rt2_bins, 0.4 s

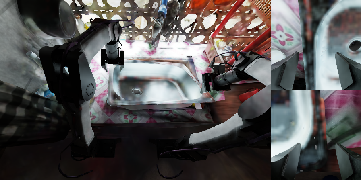R 299 -427 48, 24 0 -97, 5 -100 1, 71. L 421 140 87, 14 15 -98, 10 -99 -13, 74. Camera 56 7 558, 43 0 -90, 1 -100 1

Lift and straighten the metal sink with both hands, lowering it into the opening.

0 132 128 115 128 128 128 51 128 130 119 129 128 128 41
